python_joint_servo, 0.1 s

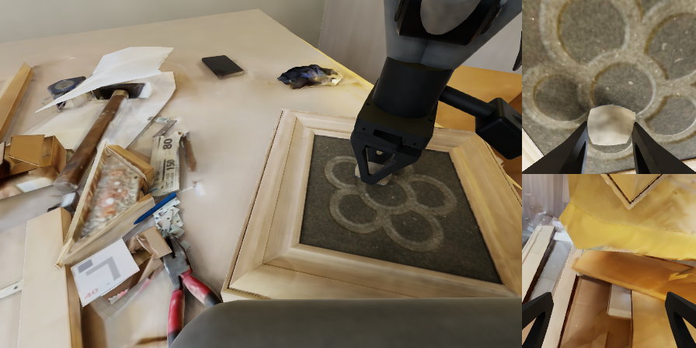R joints -121 61 -108 -67 27 -44 -87, 409 -355 139, 0 0 -100, 82 57 0, 90. L joints -131 26 -87 -116 55 37 -62, 295 -83 73, -2 1 -100, -86 50 2, 35. Torso joints 487. Base. Camera 65 60 303, 69 0 -72, -1 -100 0
right.servo_j([-2.118, 1.070, -1.885, -1.170, 0.463, -0.767, -1.526])
right.gripper.move(0.090)
left.servo_j([-2.293, 0.453, -1.517, -2.017, 0.963, 0.641, -1.087])
left.gripper.move(0.035)
torso.move(0.487)
base.move(0.000, 0.000, 0.000)

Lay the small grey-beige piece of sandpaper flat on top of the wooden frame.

left.servo_j([-2.293, 0.451, -1.516, -2.018, 0.964, 0.645, -1.064])
left.gripper.move(0.032)
